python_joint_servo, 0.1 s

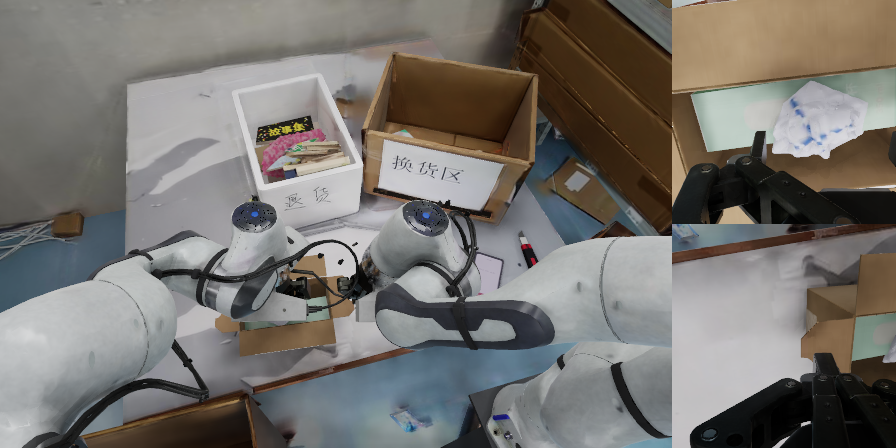R joints 28 -21 19 -159 25 152 34, 299 -77 193, 11 23 -97, 16 96 24, 0. L joints -32 -3 -8 -144 0 140 -28, 348 90 158, 0 1 -100, 24 97 1, 88. Camera -38 62 1032, 53 -15 -84, -27 -96 0
right.servo_j([0.483, -0.363, 0.335, -2.781, 0.431, 2.653, 0.602])
right.gripper.move(0.000)
left.servo_j([-0.561, -0.060, -0.147, -2.514, 0.003, 2.446, -0.485])
left.gripper.move(0.088)

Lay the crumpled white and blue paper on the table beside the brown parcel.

left.servo_j([-0.553, 0.013, -0.142, -2.523, 0.012, 2.535, -0.343])
